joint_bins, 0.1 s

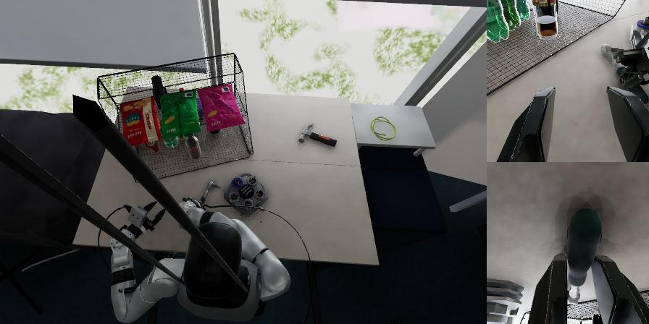R joints -96 29 95 63 -16 7 71, 277 139 13, 43 -11 -89, 27 96 2, 18. L joints 26 40 39 -18 -39 14 -49, 227 271 102, 86 -44 -25, -46 -89 -1, 40. Camera -42 -44 986, 48 2 -88, 9 -100 2

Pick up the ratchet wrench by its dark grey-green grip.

124 121 124 115 129 131 131 0 128 128 128 128 128 128 128 126
